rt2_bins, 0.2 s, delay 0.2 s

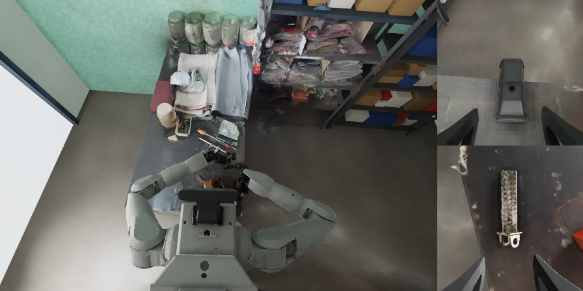R 308 -162 62, -28 8 -96, 26 97 1, 45. L 512 -141 66, 3 -82 -57, -100 -3 0, 59. Camera 21 -27 1373, 43 0 -90, 3 -100 1

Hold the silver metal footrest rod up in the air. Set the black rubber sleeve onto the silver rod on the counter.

0 119 131 120 129 129 129 127 129 123 122 128 128 128 85
